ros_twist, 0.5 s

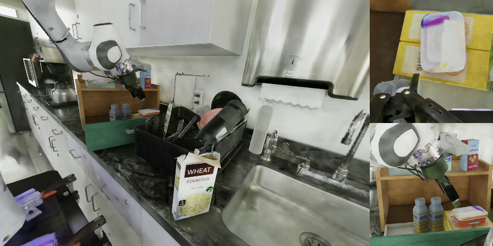R 543 168 194, 51 12 -85, -9 -98 -19, 88. Camera 91 -488 352, 75 58 -32, 63 -77 9

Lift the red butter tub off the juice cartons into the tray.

twist: {linear: {x: 0.000, y: 0.000, z: -0.002}, angular: {x: 0.00, y: 0.00, z: 0.00}}
gripper: {position: 0.088}
